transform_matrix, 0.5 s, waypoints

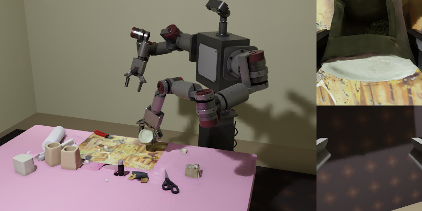R 312 -465 144, 30 1 -95, 65 -74 20, 82. L 409 117 72, 7 -45 -89, -58 71 -40, 71. Camera 946 1736 869, -33 -88 -34, -94 35 0
right matrix: 0.702 0.647 0.298 0.312 0.677 -0.736 0.005 -0.465 0.222 0.198 -0.955 0.144; gripper: 0.082
left matrix: -0.811 -0.581 0.067 0.409 -0.544 0.708 -0.450 0.117 0.213 -0.401 -0.891 0.072; gripper: 0.071

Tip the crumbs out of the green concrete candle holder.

right matrix: 0.702 0.647 0.298 0.313 0.676 -0.736 0.006 -0.465 0.223 0.197 -0.955 0.144
left matrix: -0.859 -0.394 0.325 0.413 -0.488 0.823 -0.292 0.125 -0.153 -0.410 -0.899 0.076; gripper: 0.029
